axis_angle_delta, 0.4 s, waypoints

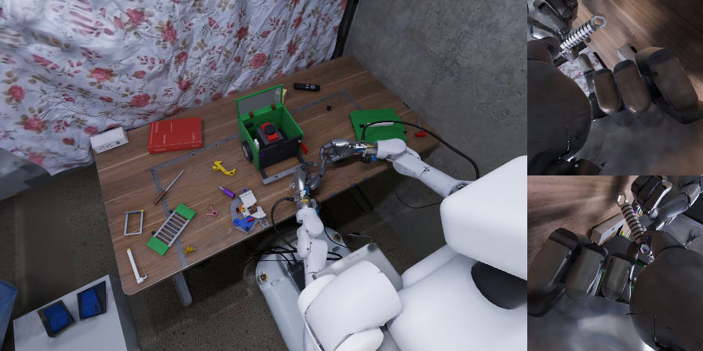R 447 -144 86, -28 93 -24, -91 -18 37, 10, tips -57 -151 228, -58 -171 227, -25 -142 141, -5 -144 132, 11 -151 128. L 430 -113 83, 16 -96 -24, 88 25 -41, 25, tips -70 146 215, -70 183 219, -35 149 126, -22 154 116, -3 163 109. Camera 30 341 963, 46 -23 -86, -45 -89 0

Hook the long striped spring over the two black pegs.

right rotation: -0.13 0.54 -0.83 0.1; gripper: 0.0; thumb: 0.0 0.0 0.0; index: 0.0 0.0 0.0; little: 0.0 0.0 0.0
left position: 0.0 1.4 -0.2; rotation: 0.70 0.50 0.51 0.9; gripper: 2.8; thumb: 0.0 0.1 0.0; index: 0.0 -0.1 0.0
